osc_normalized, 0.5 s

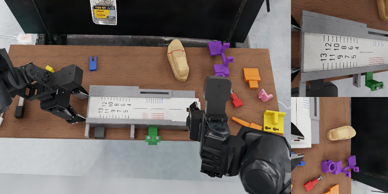R 463 -152 199, 71 0 -70, 1 -100 0, 25. L 483 166 121, 2 -56 -82, -100 -4 0, 62. Camera 144 -27 936, 42 2 -91, 5 -100 0

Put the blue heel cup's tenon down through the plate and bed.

[-0.236, -0.084, -0.171, -0.043, -0.560, -0.137, 0.36, 0.000, 0.000, 0.000, 0.000, 0.000, 0.000, -0.15]
